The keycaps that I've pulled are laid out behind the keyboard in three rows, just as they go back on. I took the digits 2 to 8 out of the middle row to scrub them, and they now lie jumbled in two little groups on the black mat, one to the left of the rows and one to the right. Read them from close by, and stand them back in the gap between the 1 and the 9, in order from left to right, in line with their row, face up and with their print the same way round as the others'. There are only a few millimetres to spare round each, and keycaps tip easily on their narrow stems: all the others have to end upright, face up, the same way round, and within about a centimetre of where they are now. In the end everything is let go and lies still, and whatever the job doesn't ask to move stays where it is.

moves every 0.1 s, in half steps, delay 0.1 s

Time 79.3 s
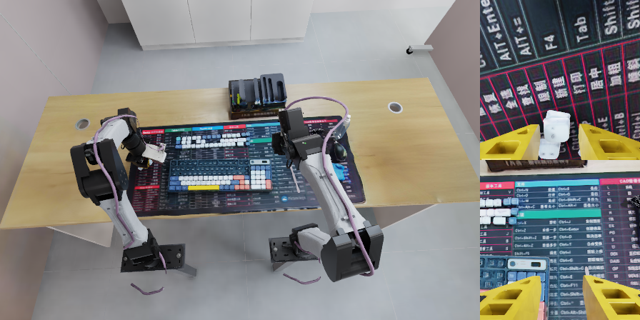C563 R534683360497581559600500505030 L406727364508600498482500402025

hold
hold
hold
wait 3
L500498502502502500486
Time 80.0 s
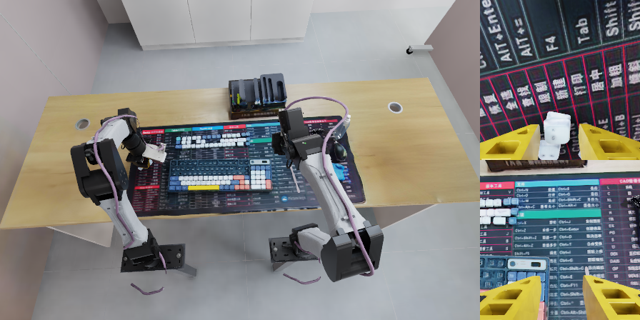C563 R534683360497581559600500505030 L406727364509600498483500401025

L500496502502502500486
L500496502502502502492
L500494502
L498482504506500502500
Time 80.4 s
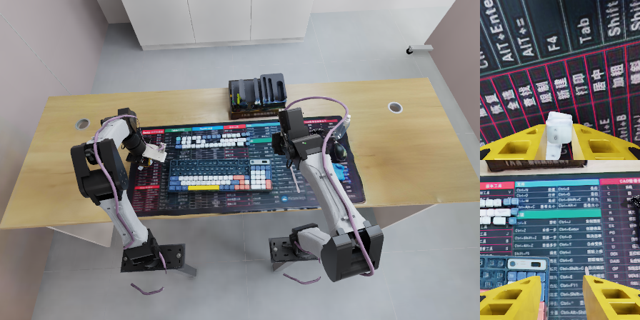C563 R534683360497581559600500505030 L407728364509600498483500402016

L496472508508500503500
L495452512514500505506
L493432516520500505500
L499404522530494506500
L504386526536490506500
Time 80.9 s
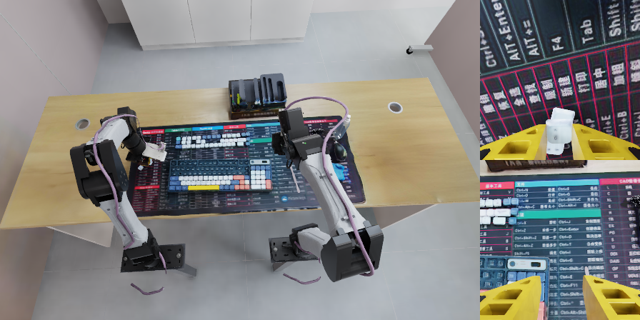C563 R534683360497581559600500505030 L407725365508600502482503402016

L522406531530474502500
L538438532520462497500
L548466535513452491500
L550476537509446489500
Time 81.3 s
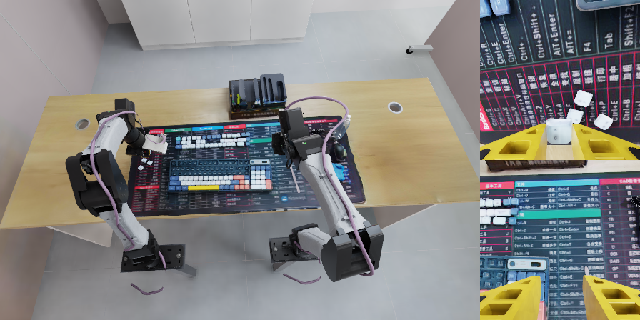C563 R534683360497581559600500505030 L411714369506599514492514401016

L546474541509442489500
L545476543509440487500
L546484541507440486500
L548490537505440486500
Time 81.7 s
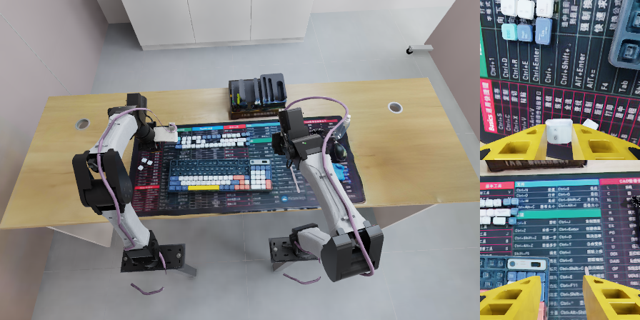C563 R534683360497581559600500505030 L420711373507598518517517403016

L548490539505438486500
L548488539505438486500
L546486541507438486500
L544484541507438486500
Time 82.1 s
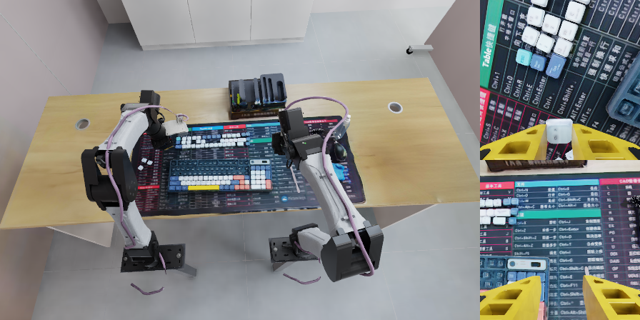C563 R534683360497581559600500505030 L429711377509598519542513410015

L544486541505438486500
L544486541505438488500
L544488541505438488500
L544490537503438490500
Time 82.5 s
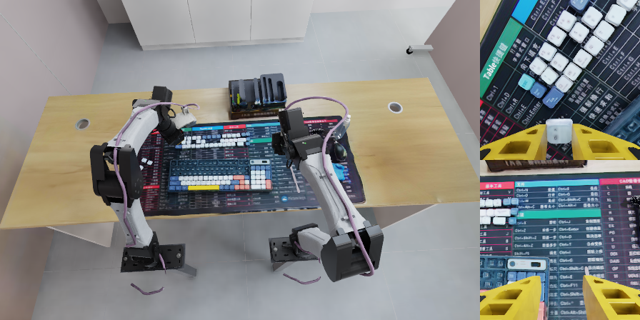C563 R534683360497581559600500505030 L438710381511597521565509425015

L542490537503438490500
L540490537503438490500
L538492532501438492500
L538492532501438492500
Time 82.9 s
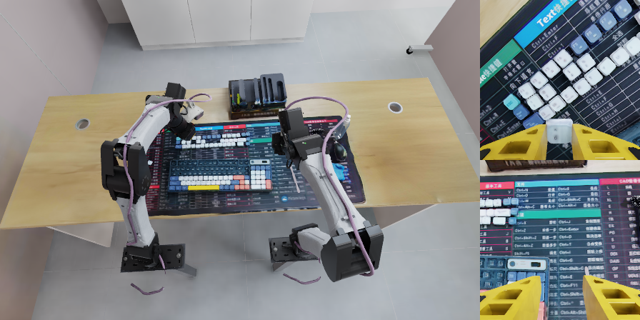C563 R534683360497581559600500505030 L448710385511597523583503444015

L538492532501438492500
L538492530501438492500
L536492530500438494500
L536492530498438494500
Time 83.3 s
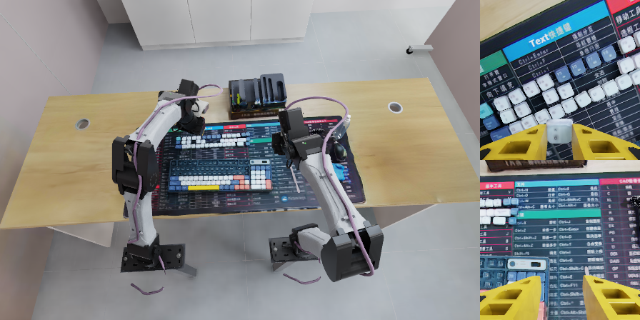C563 R534683360497581559600500505030 L457710388511597523594497467015

L534510528496438496500
L533526524492438497500
L513544511488452503500
L498548502488468507500
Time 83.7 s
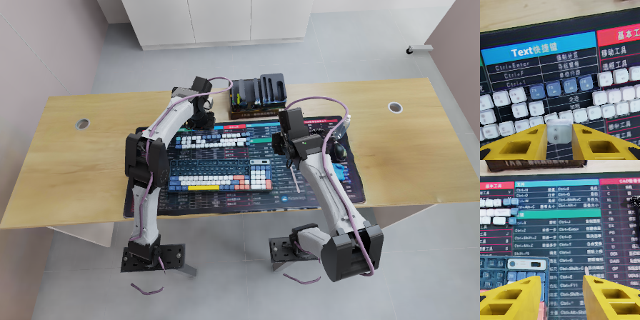C563 R534683360497581559600500505030 L466713392510597522599492493015

L484540497489478511500
L480528501495486512500
L482520505499490510500
L484514507501492508500
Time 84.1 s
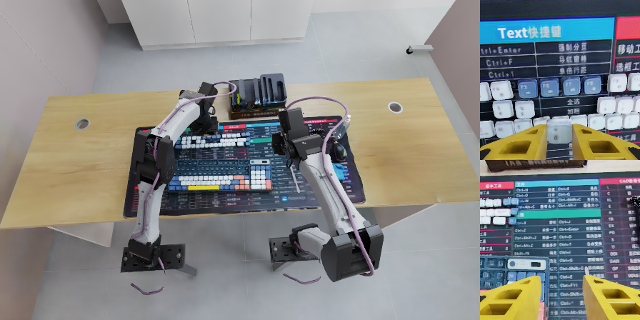C563 R534683360497581559600500505030 L466720390506599514600493503015

L484516505499494510500
L484520503499496510500
L482524501497496510500
L482522501499496510500
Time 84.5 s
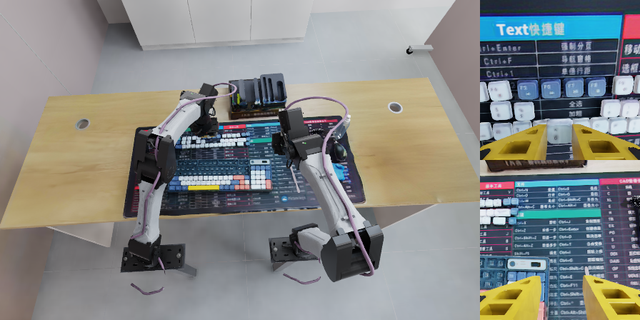C563 R534683360497581559600500505030 L466722390505599513600494504015

L482518501499496510500
L482516501499498510500
L482516501499498510500
L484514503501498510500
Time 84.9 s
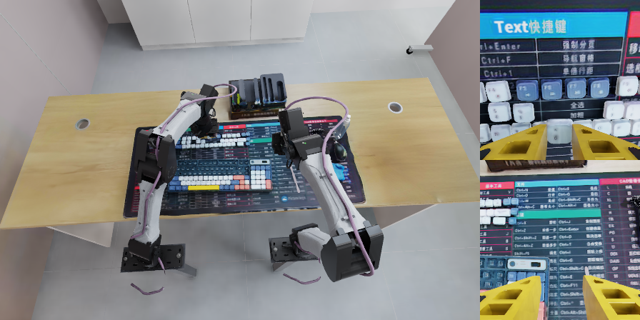C563 R534683360497581559600500505030 L466723390505599512600494505015

L484512503501498508500
L484510503501498508500
L486510501501498508500
L490506503502498506500
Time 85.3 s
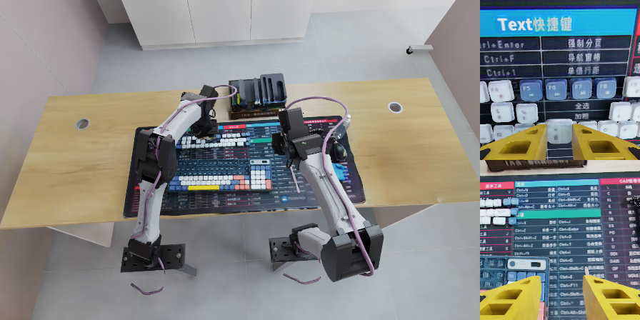C563 R534683360497581559600500505030 L465724389503599512600496505015

L494504504
L496502504
hold
hold
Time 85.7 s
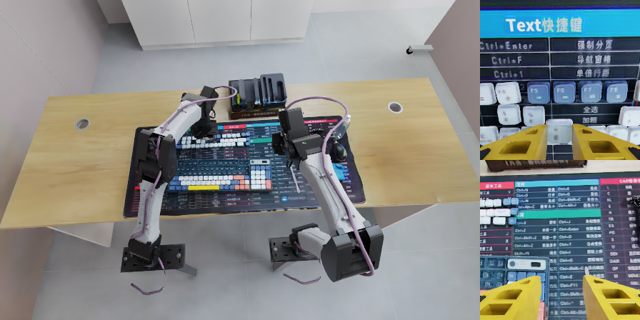C563 R534683360497581559600500505030 L464725390500599512600499505015

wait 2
L500504498498500500500
L500510496
L500514496496500500500
L500518496494500500500
L500520498494500502500
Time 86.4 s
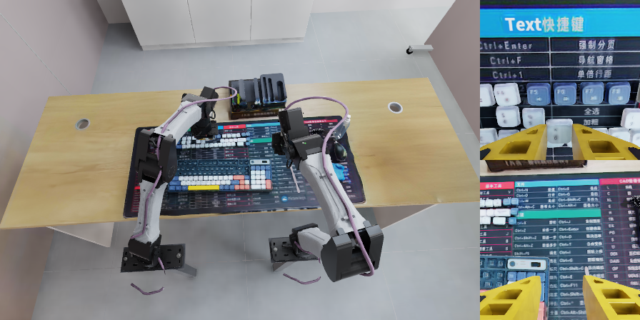C563 R534683360497581559600500505030 L464726389500599512600499505015

L502516498
L502506502
L502496506
L504492506
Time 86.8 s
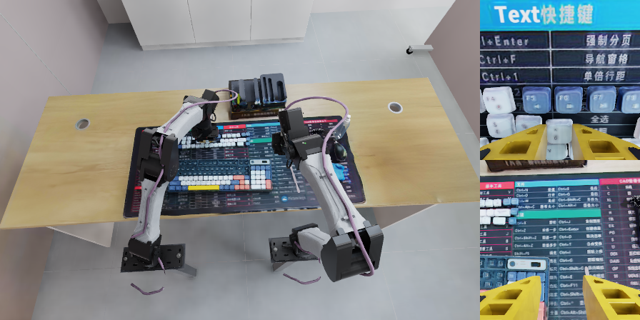C563 R534683360497581559600500505030 L463729389499600509600500506015

L504492504
L504492504
L502492504
L502492504
L502492504
L502492504
L504492504
L504492504
L502494504
L500496502
hold
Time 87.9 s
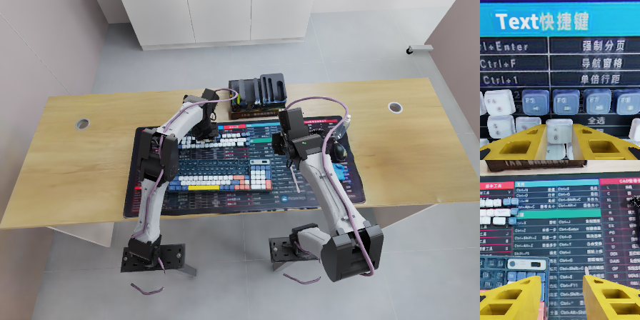C563 R534683360497581559600500505030 L464729389500600510600500506015

hold
L502496500500500498514
L502494500500500498505
L502482502502500498500
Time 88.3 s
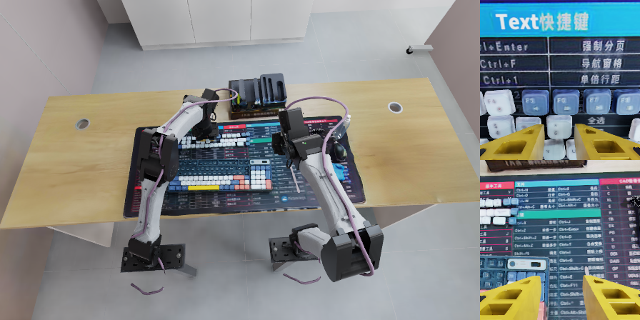C563 R534683360497581559600500505030 L464729389500599510600500506022

L504472504504500496495
L504458504508500497500
L504446504510500495500
L492416503520496493505
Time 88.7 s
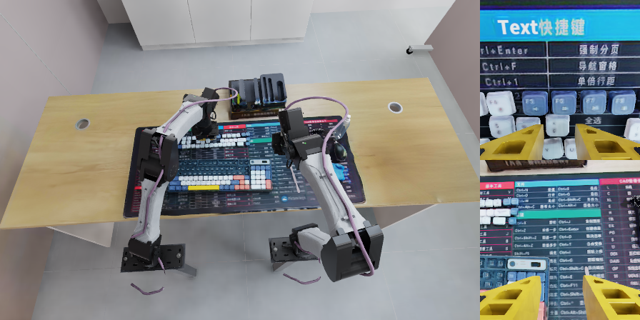C563 R534683360497581559600500505030 L464728390500599511600499506020

L480388501529490490505
L455402489531478490500
L429432483531468492500
L429472487522468495500
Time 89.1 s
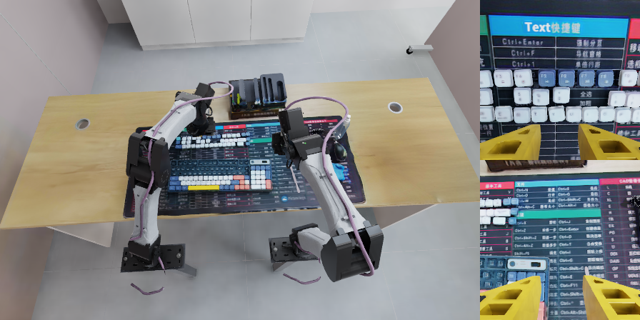C563 R534683360497581559600500505030 L461715388503598520599495510024

L423494489520466499500
L422496491522464499500
L431490488522468499500
L422478491526464500500
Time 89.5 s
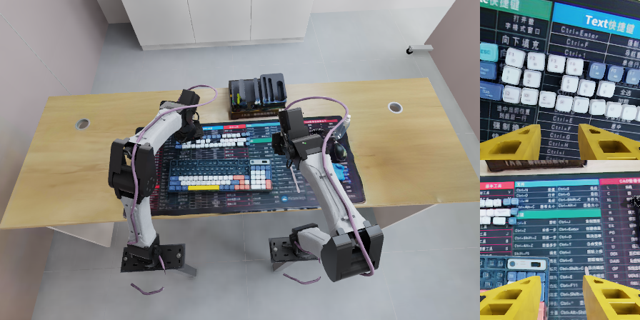C563 R534683360497581559600500505030 L450716382500597525596494526024

L418474495530462500500
L426480491526466502500
L421484487524464504500
L419484487524464504500
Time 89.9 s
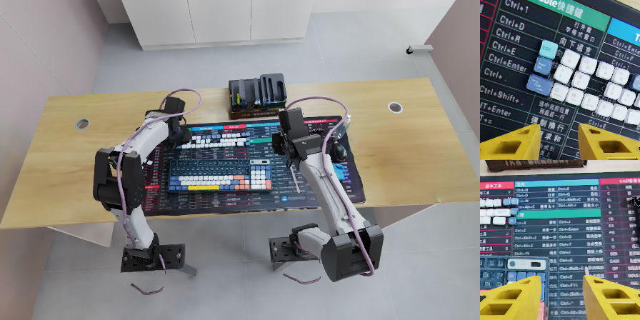C563 R534683360497581559600500505030 L439715379495594533591491541024

L423488483522466503500
L417486481522464505500
L415484481522462507500
L421486481520466507500
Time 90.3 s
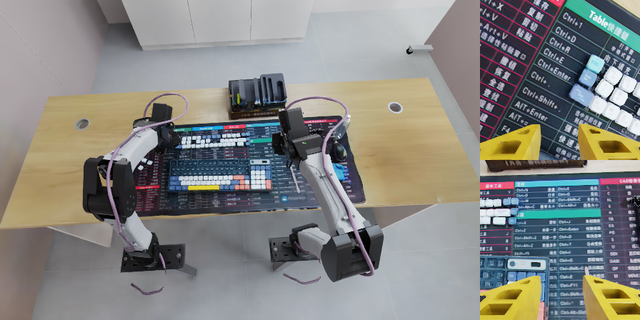C563 R534683360497581559600500505030 L427715375488592537583489555024

L415488477520464507500
L411488474519462509500
L419490475517466509500
L415492475515464509500
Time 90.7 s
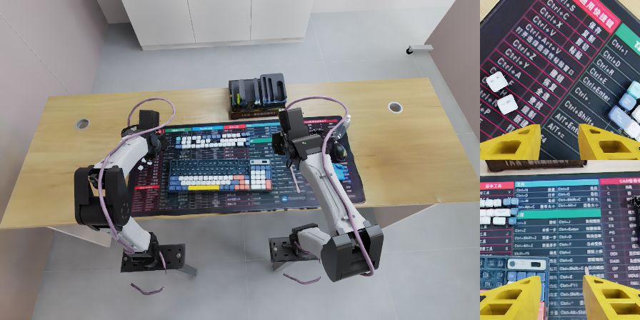C563 R534683360497581559600500505030 L416715371479590539572487568024

L416496473515464511500
L418500471513466511500
L436512470505472510500
L453518477501480508500
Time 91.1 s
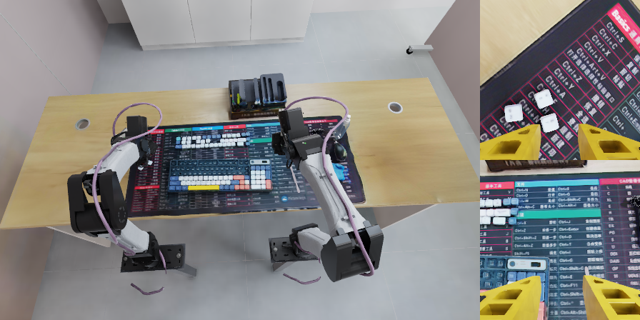C563 R534683360497581559600500505030 L404716366470588538560487579024

L467524480498486506500
L473530480496488506500
L475534480494490506500
L479534481492492505500
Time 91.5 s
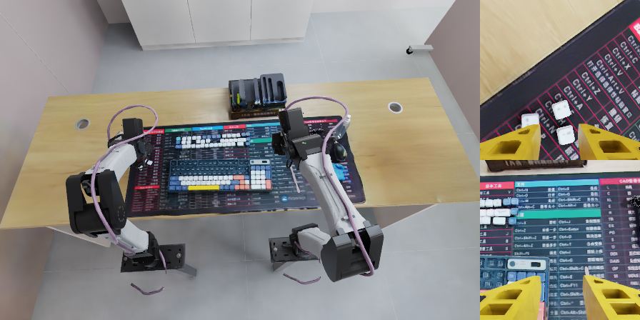C563 R534683360497581559600500505030 L400718365466587535556488582024

L483532479492492503500
L485528479492494503500
L487530479492496503500
L490532475490496503500
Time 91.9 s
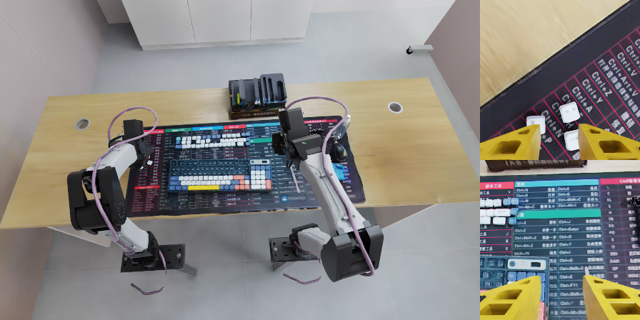C563 R534683360497581559600500505030 L400720364466588533554490583024

L489530477490496503500
L489524479492496503500
L489518481494496504500
L489516481496496504500
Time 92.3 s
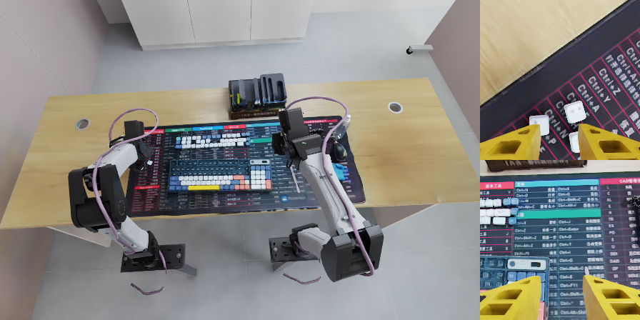C563 R534683360497581559600500505030 L400722363466589530554492584024

L489516481496496504500
L489516481496496504500
L491512485496496504500
L494504496
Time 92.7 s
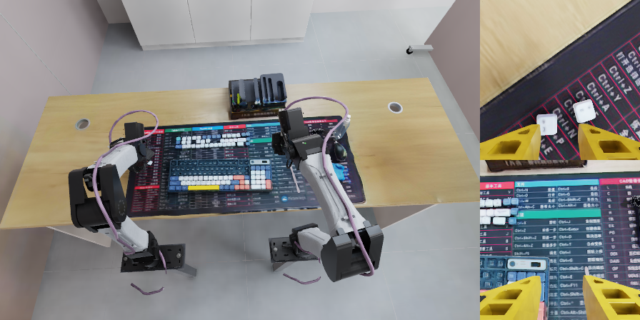C563 R534683360497581559600500505030 L399724361465589528553494584024

hold
hold
hold
hold
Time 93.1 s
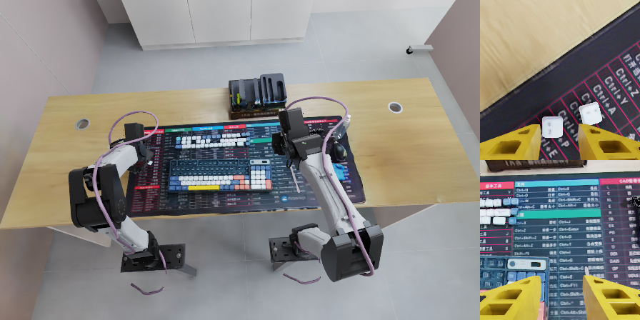C563 R534683360497581559600500505030 L398724361464589528552495585024

hold
L500510498496502500500
L500516498
L500520496494502500500
L500514496
L498514496494502500500
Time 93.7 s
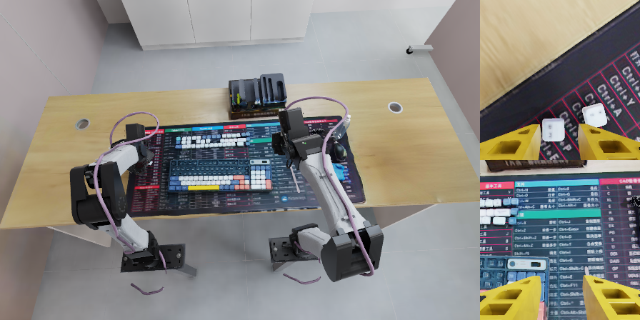C563 R534683360497581559600500505030 L398726361464590526552496585024

L498514496494502500500
L498518496492500499500
L498516496494500500500
L498508498
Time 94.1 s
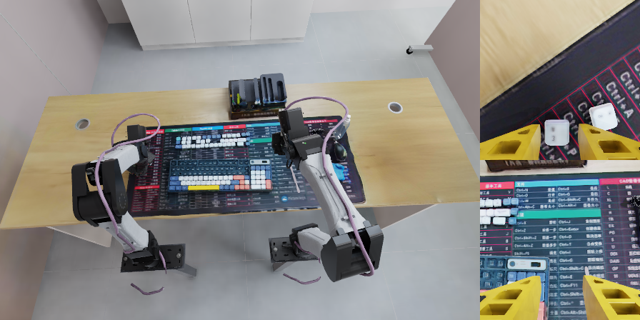C563 R534683360497581559600500505030 L398729360465591523552499585024

hold
L498496502
L498496502
L498496502
L498496502
L498496502
hold
L500496502
hold
L500496502
L500496502
L500496502
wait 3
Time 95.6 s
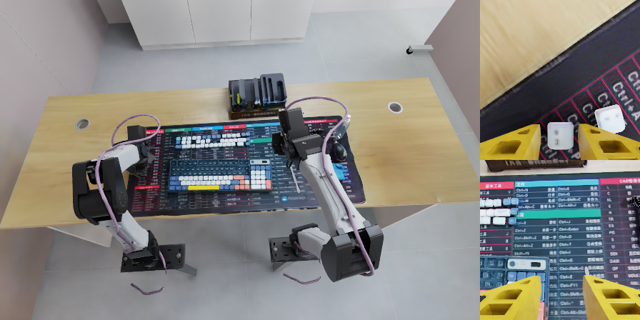C563 R534683360497581559600500505030 L398730359464591522552500585024

hold
hold
L500498502500500500486
L500498502502500500486
L500496502502502500492
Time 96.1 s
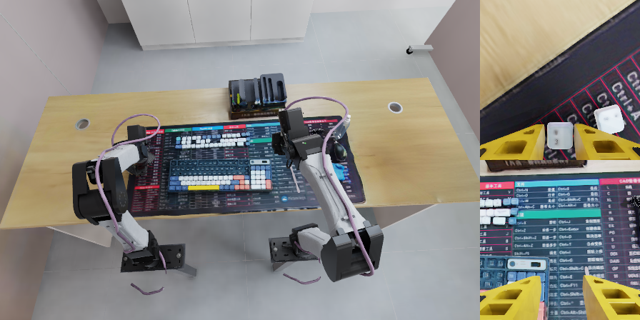C563 R534683360497581559600500505030 L398730360464591522552500585017

L500496502
L500484506506500500500
L499474508510500501500
L499456512516500501506
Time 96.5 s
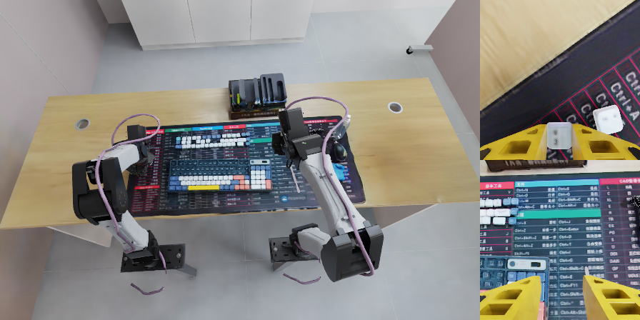C563 R534683360497581559600500505030 L398729360464591522553500585015

L499442516520500501500
L506422524526504504500
L516410531530510504500
L541426543524522504500
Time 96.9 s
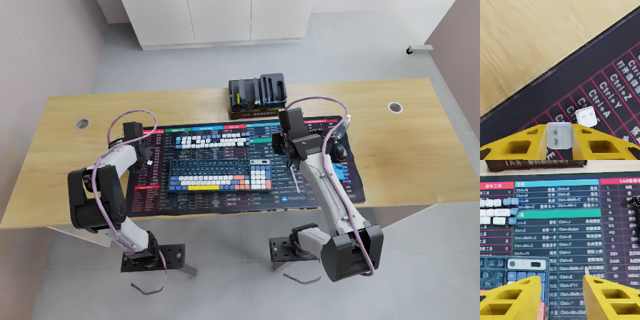C563 R534683360497581559600500505030 L397721362463588531553493584015

L563446552516532503500
L567472548508532501500
L571486547504536500500
L575492547502538500500
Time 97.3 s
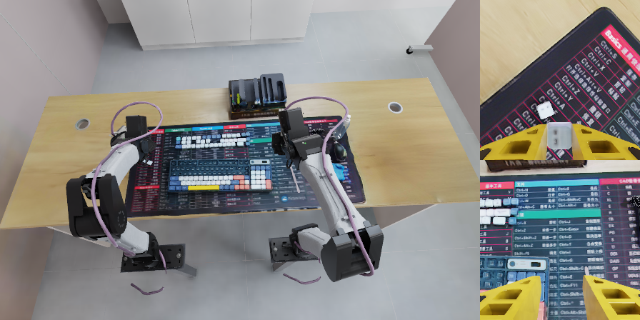C563 R534683360497581559600500505030 L404712369465583543563487576015

L567496544502534500500
L577498549502538500500
L581498551502540500500
L571498547502536498500
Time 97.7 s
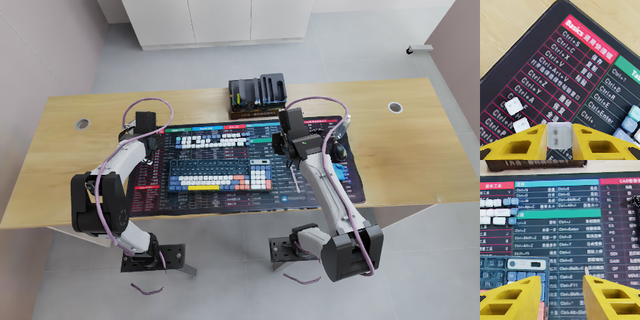C563 R534683360497581559600500505030 L413710374471583548575489565015

L579496551502540498500
L583496551502542500500
L575498545502536500500
L583502543502540500500
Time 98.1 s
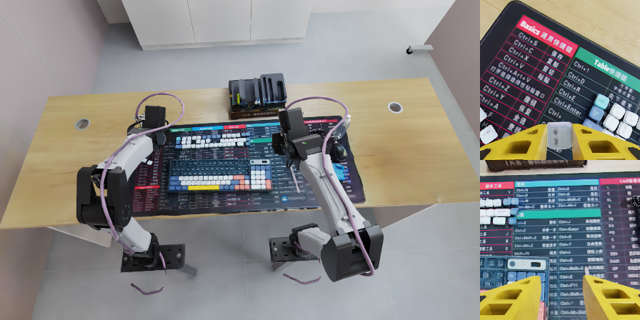C563 R534683360497581559600500505030 L423709380478582552586490551015

L585504543500542500500
L574504541500536498500
L581502543502540498500
L586502541500542500500
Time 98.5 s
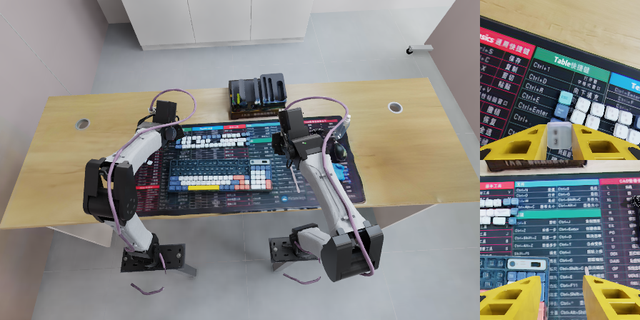C563 R534683360497581559600500505030 L432708386486582555593493536015

L576504537500536500500
L580524535496538500500
L574542527490538501500
L567548524488534501500
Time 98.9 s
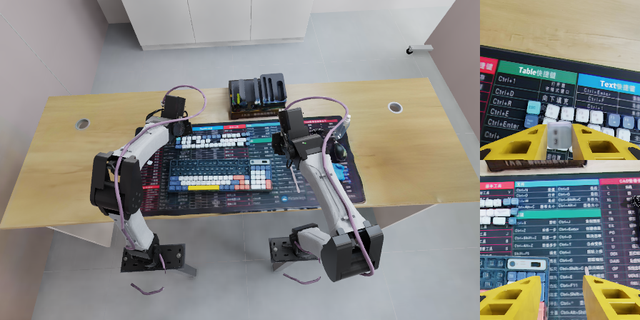C563 R534683360497581559600500505030 L441708391493582557598495520015

L552554509486526501500
L536552496486518499500
L527548490488514497500
L525546490490510497500
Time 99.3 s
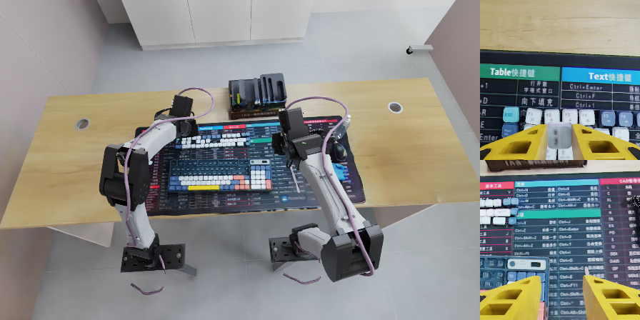C563 R534683360497581559600500505030 L446715393496586552599498510015

L523542489490510497500
L523540489490508497500
L521542487490508497500
L521542485490506495500
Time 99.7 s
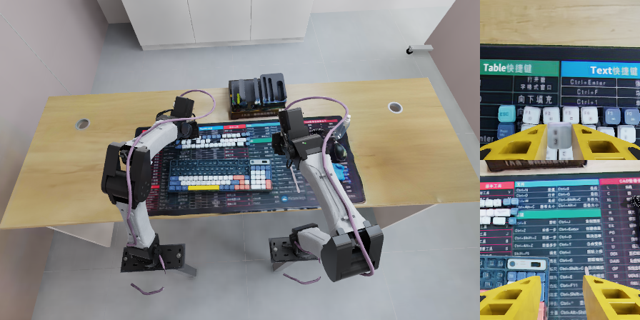C563 R534683360497581559600500505030 L446718392496587549600499509015

L519542485490506495500
L519544481490506495500
L519544481490506495500
L517540483490506495500
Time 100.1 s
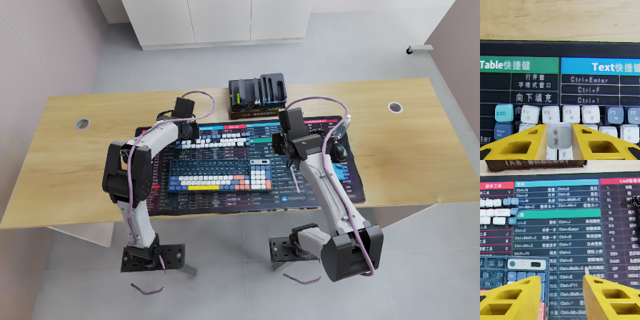C563 R534683360497581559600500505030 L446720392496588548600500508015

L519536487492506496500
L519532487492506496500
L519532487492506496500
L519530487492506496500
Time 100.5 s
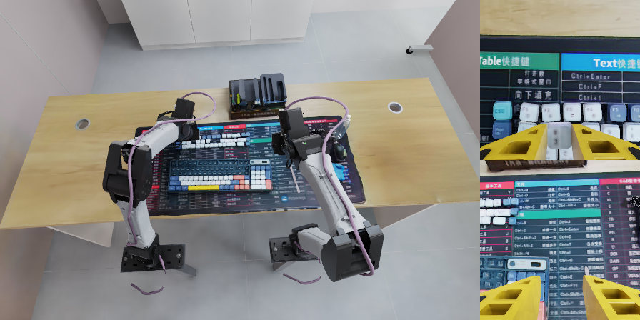C563 R534683360497581559600500505030 L446721391496588547600500508015

L517528489494504498500
L512518493
L506506498
L502498504
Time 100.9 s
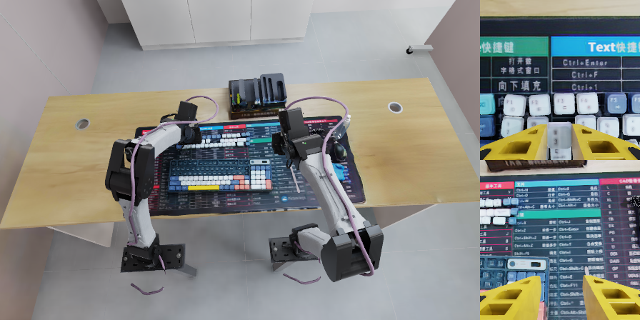C563 R534683360497581559600500505030 L448725389498590544600499506015

L498496504
L498496502
hold
hold
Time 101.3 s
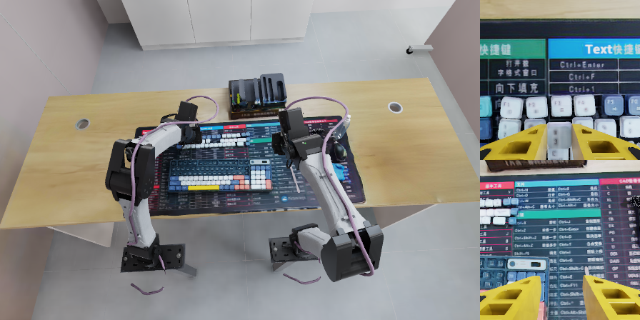C563 R534683360497581559600500505030 L449725390499590544600499506015

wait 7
L498504498
L498510498498500500500
L498512498
L500514500496500500500
L502518500
L502522498494500502500
L502522498
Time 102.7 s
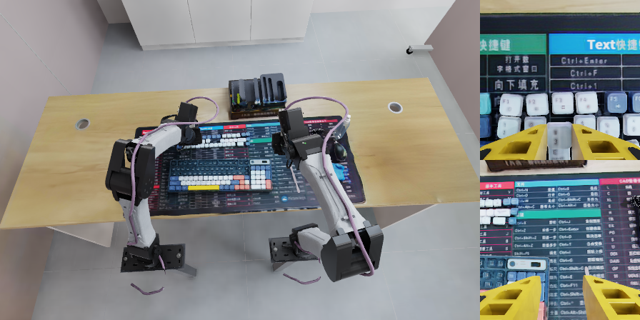C563 R534683360497581559600500505030 L448726389499590544600499506015

L500518500
L500510502
L500508502
L500508502
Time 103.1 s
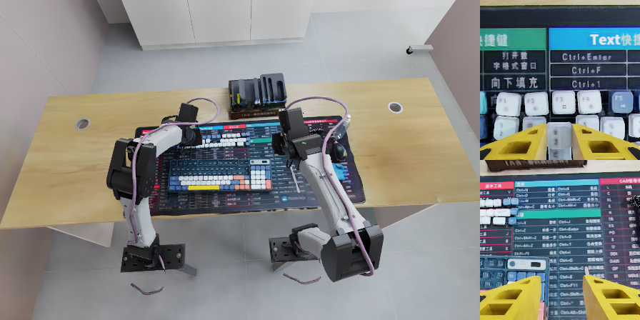C563 R534683360497581559600500505030 L448727389498591542600499506015

L500508502
L500506502
L502502504
L502496504
L502492506
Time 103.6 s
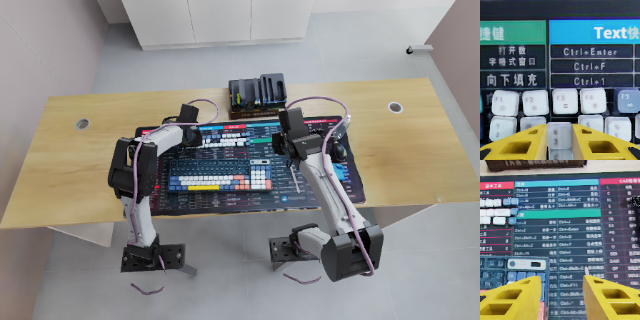C563 R534683360497581559600500505030 L448729388498591541600500506015

L500494504
L500496502
hold
hold
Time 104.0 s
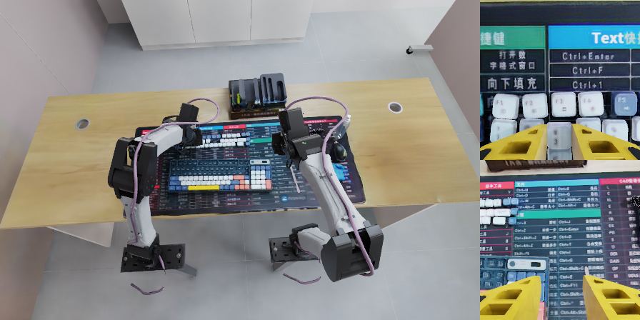C563 R534683360497581559600500505030 L448728389498591541600500506015

L500496502502500500514
L500494502502500500505
L502482504506500498500
L502470506508500499495
